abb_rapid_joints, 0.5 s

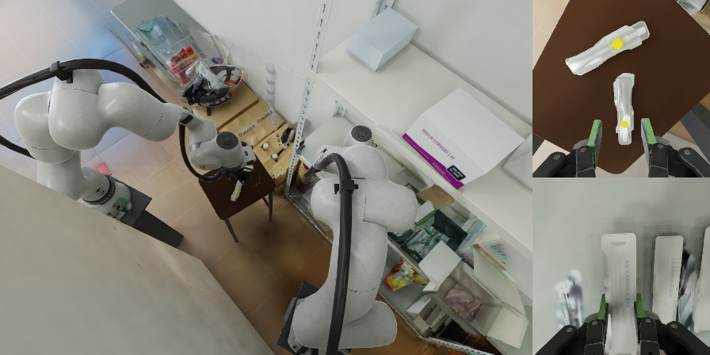R joints 29 37 -14 -117 10 159 33, 600 -340 773, 12 -5 -99, -37 -93 1, 31. L joints -48 25 -4 -131 5 156 -63, 318 58 793, 0 1 -100, 15 -99 -1, 48. Camera -24 -264 1938, 33 17 -93, 46 -89 0
T_ROB_R: MoveAbsJ [28.9,37.2,-14.3,-116.8,9.5,158.8,32.7], vmax, fine, tool0;
T_ROB_R: g_MoveTo 30.6;
T_ROB_L: MoveAbsJ [-48.0,25.0,-4.3,-131.3,4.9,155.8,-62.9], vmax, fine, tool0;
T_ROB_L: g_MoveTo 48.0;

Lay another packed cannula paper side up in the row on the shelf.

T_ROB_R: MoveAbsJ [27.7,39.6,-13.0,-115.9,9.7,160.6,32.5], vmax, fine, tool0;
T_ROB_R: g_MoveTo 0.4;
T_ROB_L: MoveAbsJ [-49.5,33.4,-3.0,-128.6,5.8,161.7,-63.8], vmax, fine, tool0;
T_ROB_L: g_MoveTo 48.3;
